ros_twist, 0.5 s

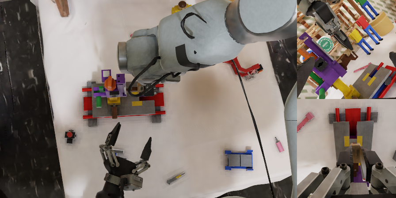R 427 -43 157, 3 4 -100, -98 19 -3, 14. L 325 9 168, 82 -57 4, -41 -64 -65, 100. Camera 107 33 1359, 23 -6 -97, -25 -97 0

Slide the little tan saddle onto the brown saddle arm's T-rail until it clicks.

right_twist: {linear: {x: 0.007, y: 0.026, z: 0.001}, angular: {x: -0.03, y: 0.00, z: -0.01}}
right_gripper: {position: 0.000}
left_twist: {linear: {x: 0.000, y: 0.000, z: 0.000}, angular: {x: 0.00, y: 0.00, z: 0.00}}
left_gripper: {position: 0.100}
